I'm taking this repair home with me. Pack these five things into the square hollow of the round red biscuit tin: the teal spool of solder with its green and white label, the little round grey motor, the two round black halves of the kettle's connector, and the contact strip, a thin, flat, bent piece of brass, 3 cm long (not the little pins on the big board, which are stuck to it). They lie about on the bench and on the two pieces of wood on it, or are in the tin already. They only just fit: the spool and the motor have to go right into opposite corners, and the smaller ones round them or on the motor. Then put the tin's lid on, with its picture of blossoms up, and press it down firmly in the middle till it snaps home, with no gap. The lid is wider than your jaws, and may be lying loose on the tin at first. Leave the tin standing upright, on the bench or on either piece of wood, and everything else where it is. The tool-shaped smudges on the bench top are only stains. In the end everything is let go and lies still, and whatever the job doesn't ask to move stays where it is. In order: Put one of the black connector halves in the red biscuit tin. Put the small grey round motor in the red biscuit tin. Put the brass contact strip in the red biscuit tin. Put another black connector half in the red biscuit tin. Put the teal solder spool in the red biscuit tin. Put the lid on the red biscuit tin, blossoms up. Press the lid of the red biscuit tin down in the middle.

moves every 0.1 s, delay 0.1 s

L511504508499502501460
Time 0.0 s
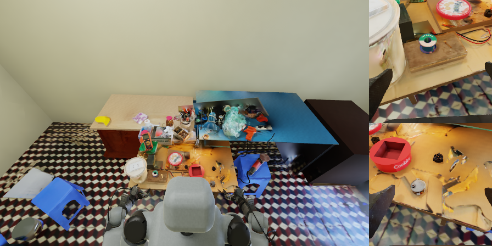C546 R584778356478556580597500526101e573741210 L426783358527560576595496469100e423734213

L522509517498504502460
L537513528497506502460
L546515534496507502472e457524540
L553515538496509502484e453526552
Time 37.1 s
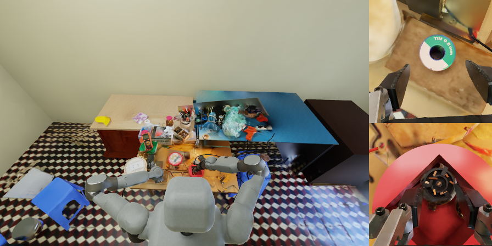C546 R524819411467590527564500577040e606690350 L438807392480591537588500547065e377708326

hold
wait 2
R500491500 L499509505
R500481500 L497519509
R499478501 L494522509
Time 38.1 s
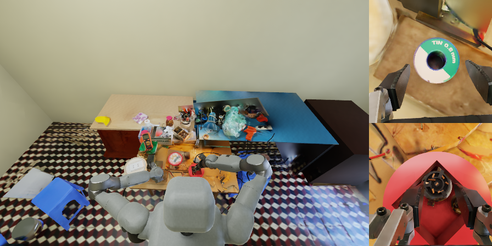C546 R524812411467590527564500577039e608686349 L437815396481591537588500547065e379710328

hold
hold
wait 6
R500500500500500500517 L499500502500500500460
R500500500500500500517 L499500503500500500460
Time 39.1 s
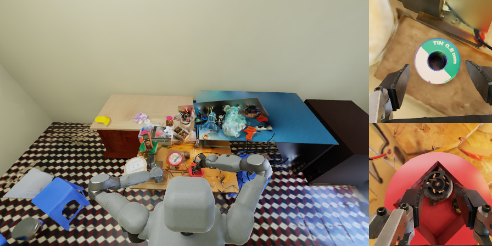C546 R524812411467590527564500577041e608686348 L436816396480591537588500547060e379710328

R510497496500498499513 L501487502500501500460
R520494491500496499500 L503473501500502500460
R536490485499494498500 L519475504501515500460
R545487480499492498500e525477476 L535486507501527500460
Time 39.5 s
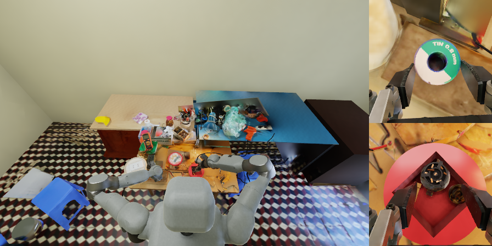C546 R529810408467591525561500580055e611683345 L437810397482591538591501543052e378708327

R550484479499492497500 L541496504500531500490
R551484478499491497500 L540498504500531500490
R550484478499491497500 L540499503500531500490e502503502
R550484480499492497500 L539499504500530500490e503504503
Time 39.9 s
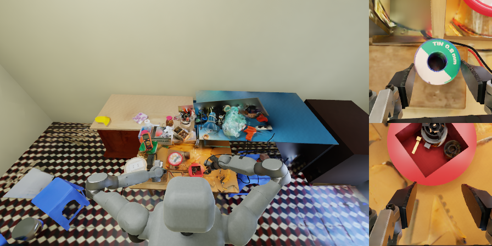C546 R551803397467593519548499588055e622674332 L454808398502591543600501494052e378706328

R542486482499492498500 L540500504500530500490
R536488485499494499500e519496471 L539499506500530500490
R527492489499496499500e515500478 L538499506500530500490
R519494493500497499500 L537499507500530500490
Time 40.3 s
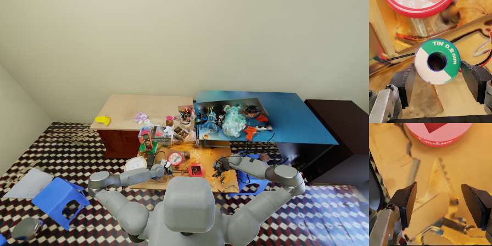C546 R566798390468594514540500592055e629670321 L472808399521591537587500451052e381705332

R509496498 L536500506500530501490
R503499499 L536499507500530501490e520482530
L536499507500530501490e524477535
L534499509501530501490
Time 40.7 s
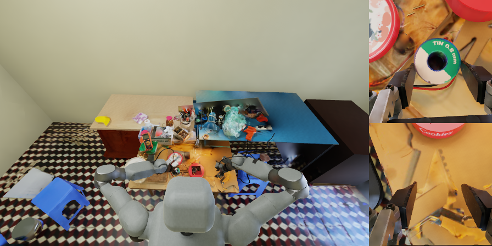C546 R568797389468594514538500592055e630670318 L486808399533591525561500421052e387702341

L535499510501530500490
L537498510501530500490
L537498511501530500490e545479536
L538498511501531500490e549482535
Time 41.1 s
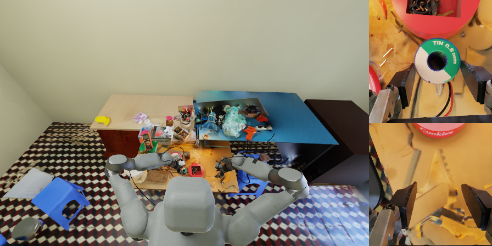C546 R568797389468594513538500592055e630670318 L501808400541591508520499402051e401695354

L535499512501531500490
L537499511501530500490
L537499511501530500490
L538499511501530500490
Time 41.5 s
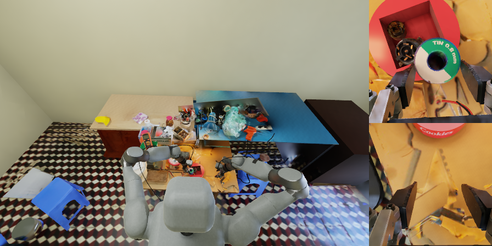C546 R568797389468594514538500592055e630670319 L516808401540591489475499403051e422692365

L534500511501526500490e551518513
Re497496503 L530501509501523499490e546523508
Re497495503 L525499507500516498490
L519498506501511499490
